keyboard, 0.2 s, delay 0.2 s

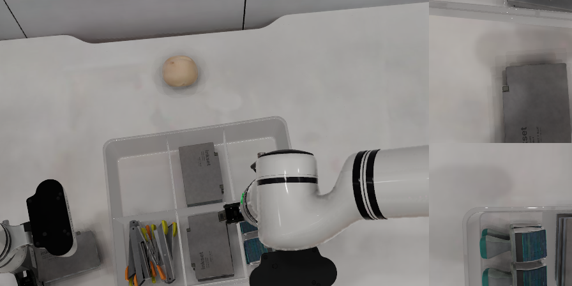R 57 840 176, -3 99 14, -99 0 -16, 63. L -278 914 110, 0 100 -1, 28 -1 -96, 59. Camera 939, 0 95 32, 100 0 0

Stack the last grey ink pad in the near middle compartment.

R> d46 r17 w1 k2 L> d25 r31 w5 e9 x15
